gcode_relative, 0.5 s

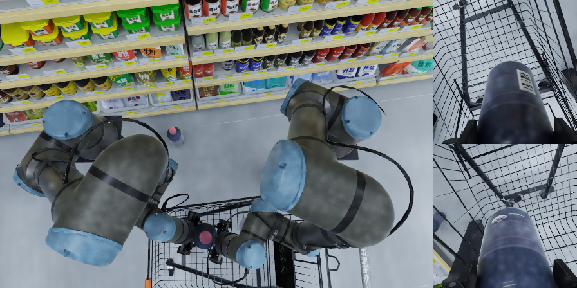R -338 6 -689, 7 33 -94, -96 27 2, 79. L -320 69 -684, -9 -27 -96, 96 -27 -1, 80. Camera -261 6 474, 23 -1 -97, -1 -100 1

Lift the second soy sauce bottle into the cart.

T1 G91 G1 X-7.0 Y1.4 Z-28.1 A0.3 B-0.2 C1.8 S78.0
T2 G91 G1 X-9.6 Y1.7 Z-27.8 A0.1 B0.1 C2.0 S78.2
